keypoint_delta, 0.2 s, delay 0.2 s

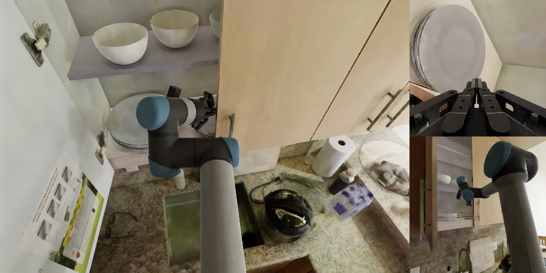R 26 511 551, 52 57 64, 36 -82 44, 1. Camera 1455, 0 76 65, 100 0 0

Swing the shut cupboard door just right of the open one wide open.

R511509500502496501498503497
